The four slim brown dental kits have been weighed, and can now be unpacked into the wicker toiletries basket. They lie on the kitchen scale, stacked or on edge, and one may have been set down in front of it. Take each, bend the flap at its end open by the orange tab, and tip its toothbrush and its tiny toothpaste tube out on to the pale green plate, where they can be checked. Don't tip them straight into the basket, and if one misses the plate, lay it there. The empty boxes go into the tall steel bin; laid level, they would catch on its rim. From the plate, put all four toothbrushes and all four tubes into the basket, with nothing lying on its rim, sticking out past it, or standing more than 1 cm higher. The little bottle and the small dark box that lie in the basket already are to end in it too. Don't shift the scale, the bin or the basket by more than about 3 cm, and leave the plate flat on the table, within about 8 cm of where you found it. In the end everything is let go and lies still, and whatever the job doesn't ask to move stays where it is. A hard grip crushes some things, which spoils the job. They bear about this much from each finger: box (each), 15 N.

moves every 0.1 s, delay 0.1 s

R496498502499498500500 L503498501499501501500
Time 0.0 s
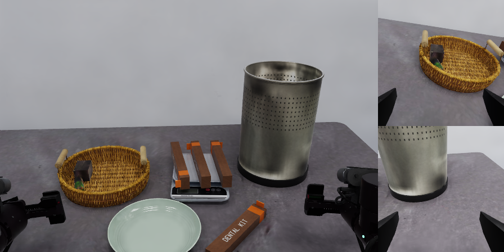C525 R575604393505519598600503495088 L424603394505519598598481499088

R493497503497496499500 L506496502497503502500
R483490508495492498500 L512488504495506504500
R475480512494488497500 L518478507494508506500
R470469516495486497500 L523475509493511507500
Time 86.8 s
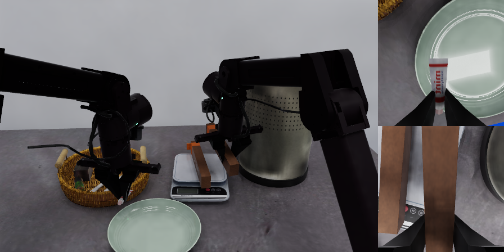C525 R525610436496597522596498527024 L465613404505600505598496479009

R502495502509493498500 L491497520
R503496500509491498500 L488498526
R504495500511490498500 L484498534
R503495502509493499500 L490499521
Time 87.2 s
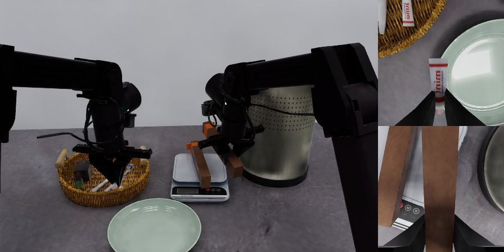C525 R527610435495595531593493537024 L460611414505600505598496479009

R502495502509492498500 L491504520498502500491
R503496500509490498500 L488508526498501501491
R504495499511489497500 L484511533498500502491
R502494502509493498500 L489508521
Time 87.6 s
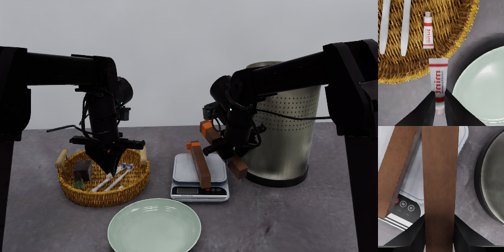C525 R529610433493592539588487547024 L455612424504600504598497479009

R502494502509492498500 L492516516498502502491
R502495499510490498500 L492525518498502503491
R504494498511489497500 L489531522498500504491
R503493498513486496500 L492532515
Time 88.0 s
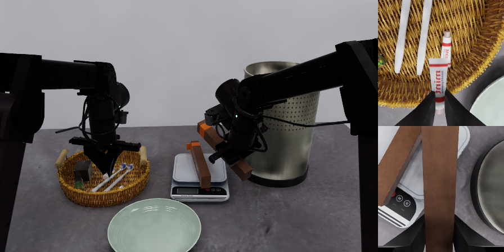C525 R530610432490588546581480555024 L451618431500600501598500478009

R504493497514484495500 L497532508
R503493496515483495500 L500527504
R503492496516482495500 L500522502
R503492496516482494500 L500515502
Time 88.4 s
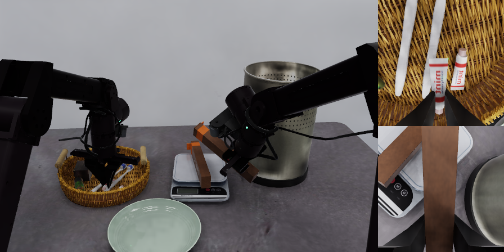C525 R533610428486582556567467566024 L449628434498600501598502479009

R502492496515482494500 L501511501
R500492495515482494500 L500508500499501499514
R499492494515482494500 L500506500499501499511
R497492493515482494500 L500506499499501499507
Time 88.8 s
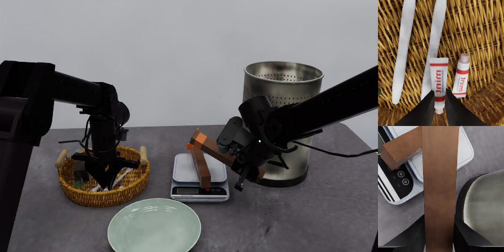C525 R535610425479573564548450572024 L449630434498600501598502478015

R496492493514481494500 L501505499
R492493493514481494500 L501498499
R490493493515482494500 L500491499
R487493495514483495500 L502478497499503499500
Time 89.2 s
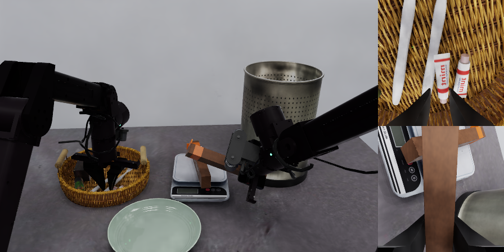C525 R535611422470566569526436572024 L449630435498600501598502478019

R486493497513484496500 L505468494500506499500
R488493498511487497500 L506469494500506499500
R488493499510488497500 L510472488500508498480
R487493499510488497500 L515474482499509498480
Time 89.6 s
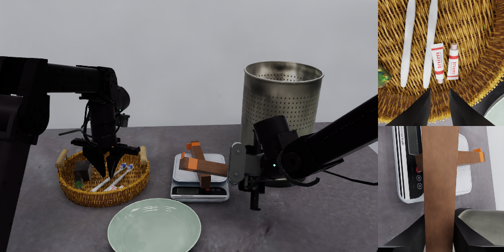C525 R532611421462559571509426567024 L451619434499600503596502472013

R486494499511487497500 L518471479499510498493
R486495498510487497500 L521473478499511497500
R486494499511487498500 L522476476499511497500
R485494499511487498500 L522477475499510497500
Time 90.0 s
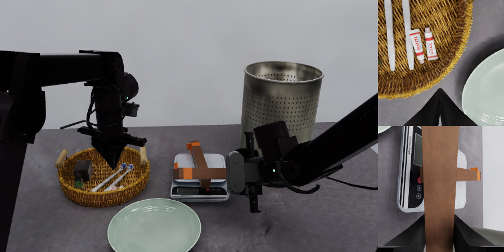C525 R528611421454554570495420559024 L458609427501600503592500461000

R489493500508491499500 L515486484499506498500
R489494500508491499500 L516487484499506498500
R487495499509490499500 L519486480500508498500
R484495499510488498500 L524480474500510498500
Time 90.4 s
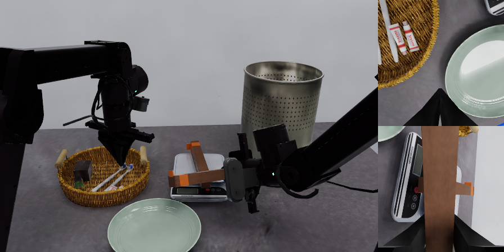C525 R525611421448550569486415551024 L464603420503600502588499452000

R489494499507492499500 L516487482500507498500
R488493500509492500500 L515491482499506498500
R485494500510490500500 L519491479500507498500
R484495499510489500500 L524490475500509498500
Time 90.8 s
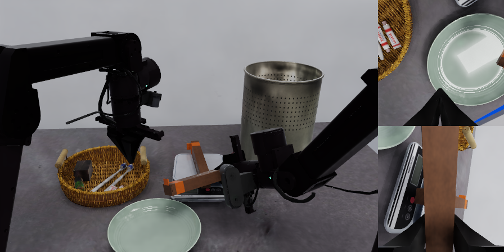C525 R521611421442546567478412541024 L471597413505600503583498444000

R488494499508491501500 L517493481499506498500
R488494500509492501500 L512500486499504499500
R487494500509493502500 L512503487499504499500
R487494499508493502500 L513504488500504498500
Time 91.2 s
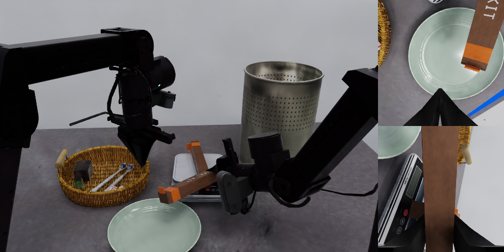C525 R516612422436541565474409531024 L478595406506600503577497437000

R488493499507494502500 L512504490500504498500
R491494499506495502500 L509503493500503498500
R493493499505496502500 L507502495
R494492500505497502500 L505503497
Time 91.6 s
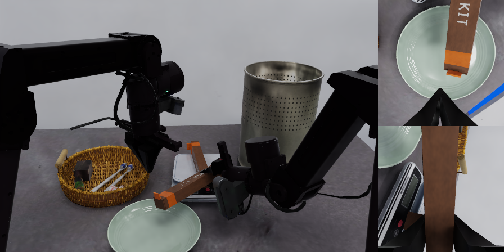C525 R513612422432537563472407524024 L482597403506600503574497433000

R493493500504497502500 L504506498500502498500
R493493500504497502500 L504507498
R493493500505497502500 L505507498500503498500
R494493500504497502500 L505505498
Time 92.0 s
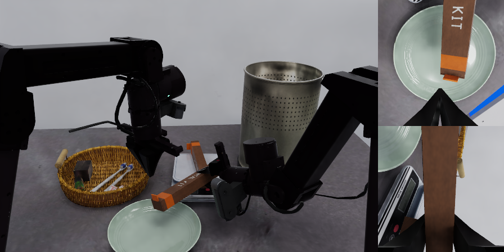C525 R511612422430535563472406521024 L482599402506600503573497432000

R496493500503498502500 L504502499
R498493499502499502500 L503500499
R499493499502499502500 L502500499
R499494499 L502500499
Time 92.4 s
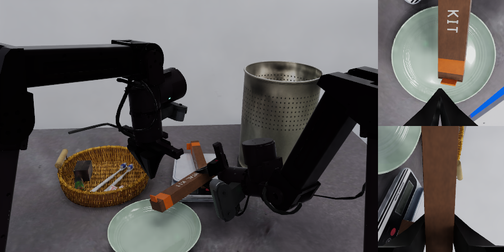C525 R510612423429533562472406519024 L483600402507600503572497431000

R499494499 L502500499
R499496499
R500498499
hold
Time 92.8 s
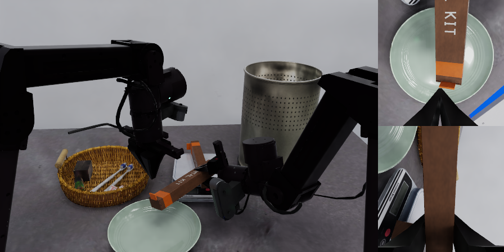C525 R510610423428531562473405517024 L483600402508600503572496430000

hold
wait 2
L502506499
L504512497
L506517497
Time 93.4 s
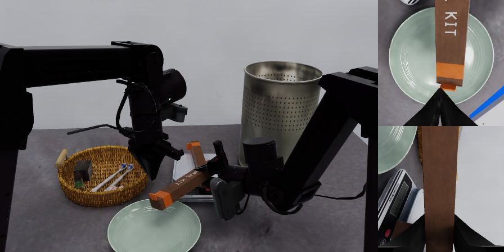C525 R510610422428531562474405517024 L483601402508600502571496430000

L507518497
L506515498
L505512499
L500507497
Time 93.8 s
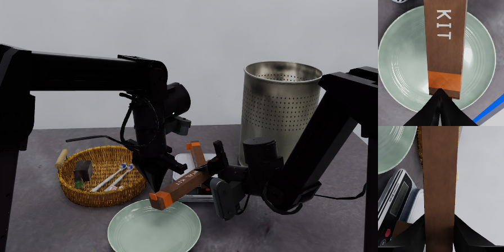C525 R510610422428531562474405517024 L485607400508600502571496430000

L495504494
L492501492
L491500491
L489501490
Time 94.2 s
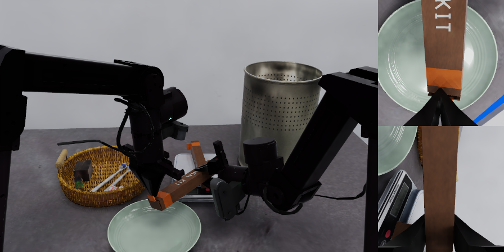C525 R510610422428531562474405517024 L483609398509600503571496430000

L488502489
L489506489
L491509489
L495512491
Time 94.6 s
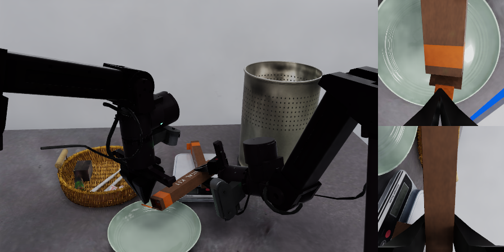C525 R510610422428531562474405517024 L479610394509600503571496430000

L498514492
L502515495
L503515496
L505514499
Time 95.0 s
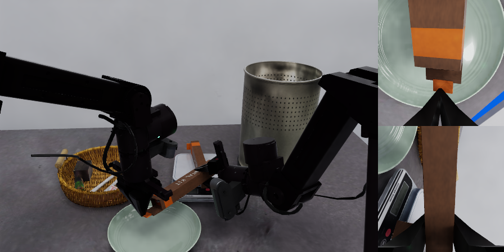C525 R510610422428531562474405517024 L478615391508600502571496430000

L507513500
L503503501
L498493500
L490481504
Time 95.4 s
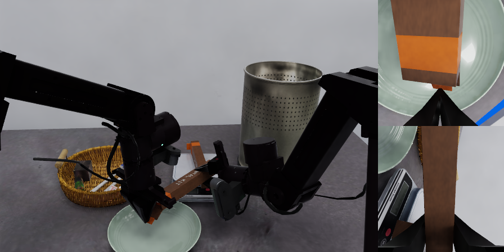C525 R510610422428531562474405517024 L480618391508600502571496430000

L486472509
L488476508
L492484504
L496492501
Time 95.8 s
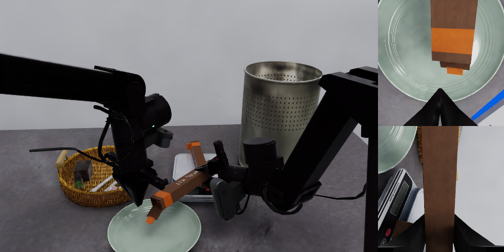C525 R510610422428531562474405517024 L476610394509600503572496431000

L498497500
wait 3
R499500499501500499500
R498499498503500497500
R496499496506500493500
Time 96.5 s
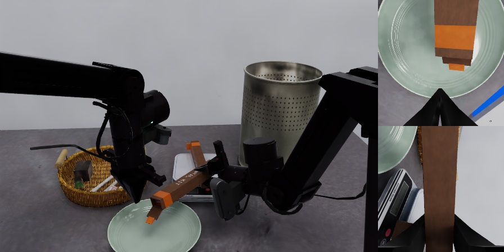C525 R510610422428531562473405517024 L475609394508600503572496430000

R495499495509500490500
R493499493511500486500
R493499492512501485500
R493496492513501484500
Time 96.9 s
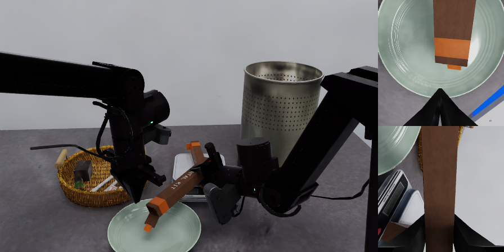C525 R507608420431531565463407505024 L475608394508600503572496430000

R493495492513501483500
R493491493514501483500
R493489493514501483500
R494487495513501485500
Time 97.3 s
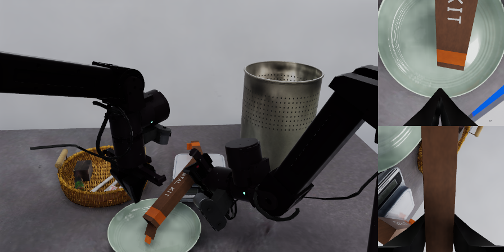C525 R503604416437532570446416489024 L475608394508600503572496430000

R494486495512501486500
R496490497508501490500
R497494498506501492500
R500498500503501495500
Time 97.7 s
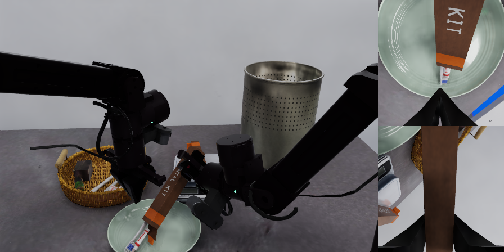C525 R501599414441530575436426479024 L475608394508600503572496430000

R500499501501501497500
hold
hold
R505498505
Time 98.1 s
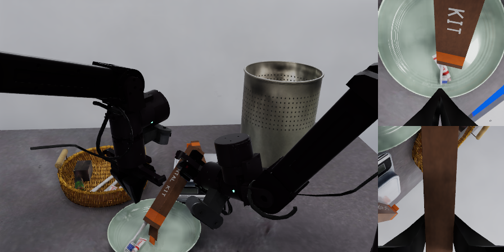C525 R500599414442531575434428478024 L475608394508600503572496430000

R510497510
R517495516
R520495518
R520494519
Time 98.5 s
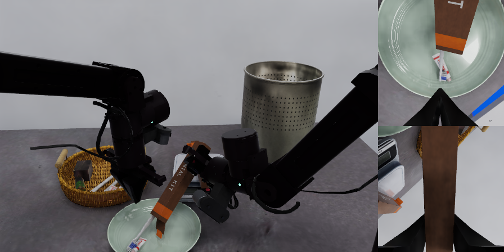C525 R505598418443531576433428479024 L475608394508600503572496430000

R519495519
R518495517
R517495516
R516493515
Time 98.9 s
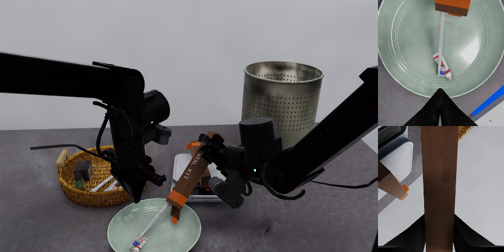C525 R513596426443531576434428479024 L475608394508600503572496430000

R515491515
R517485516
R520480518
R520475516501503500500 L501499501501500500526
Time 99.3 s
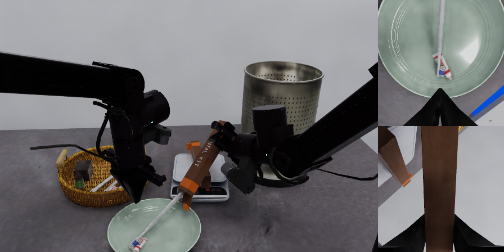C525 R520591432443530576434428479024 L475608394508600503572496430000

R518473513501506500500 L503499503502500499526
R515478510501507500500 L504499503502499499518
R517476509501510501500 L507498506504499498500
R517473507501512501500 L510497508506499496500
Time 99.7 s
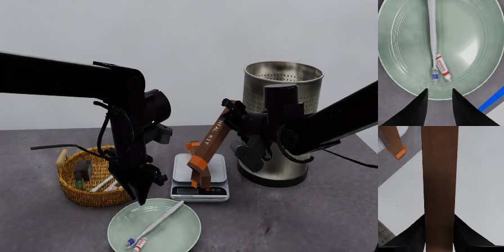C525 R526580437448527581433428481024 L476608394509599504571496430025

R518468507501513501500 L511497510507499496500
R513479505500509501500 L508497508505499497500
R511485504499508500500 L507498506505499498500
R510485504499508500500 L507498506505499497500
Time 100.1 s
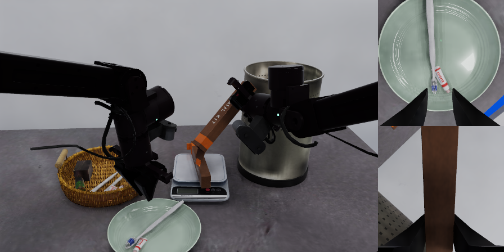C525 R531570439458525588432427488024 L480607396513599510571497430025

R510483504500508500500 L507498507505499497500
R508484503501506501500 L505498506504498498500
R507488502500505500500 L505499505504499498500
R506491502500504500500 L504499504503499498500
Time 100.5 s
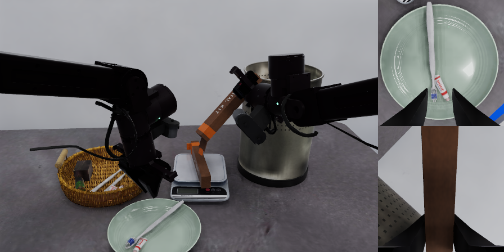C525 R534564440465524591432427493024 L482607398516598514571498430025

R505492502500504500500 L503499504503499499500
R504493502500504500500 L502499504
R504492501500503500500 L502499504503499499500
R504491501500503500500 L503499504503499499500
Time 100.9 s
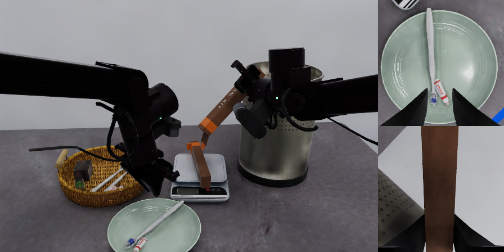C525 R536561441469524592431427496024 L483606399517597516571499430025

R504492501 L503499504502499499500
R503496501 L501499502
R502498501 L500499502
R502499501 L500500502
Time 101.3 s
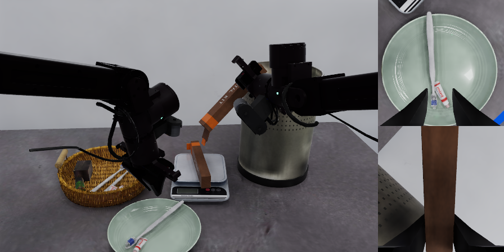C525 R536559441471524593431427497024 L484606399518597517571500430025

R502499501 L500499502
R501499501 L500499502
R501499501 L500500502
R501499501
hold
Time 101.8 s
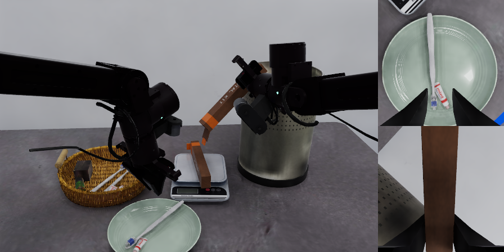C525 R536559441471524593431427497024 L484606400518597518572500430025

hold
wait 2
R502496501500502501500 L500506502
R504493501500503501500 L499512503500499500500
R505490502500504501500 L499524506
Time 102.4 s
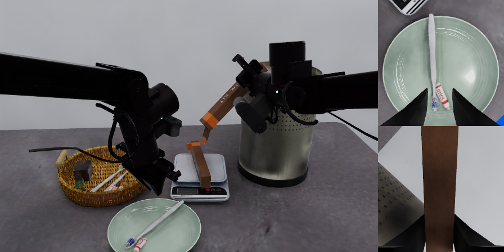C525 R537558441473524593432427498024 L484607400518597519572500431025

R505490502500504501500 L499534508500498500500
R504491501500504501500 L500531508
R507487502500506502500 L502530508
R510480503500508502500 L503533508501499499500
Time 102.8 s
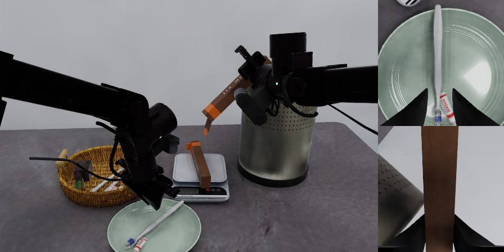C525 R539554442478523595433426502024 L483618402517597519574500433025

R509482503500507502500 L502529506
R511481504499508502500 L503521504
R513477505499510501500 L504516504
R517471506499512501500 L503514502
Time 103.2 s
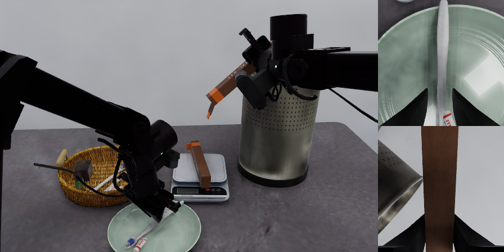C525 R543546444487522597435424509024 L483628404517597519575500434025

R519471506499512501500 L502511501
R521474506498512500500 L501508501
R522476507498513499500 L501507500
R524477507498513498500 L500505500500500500486
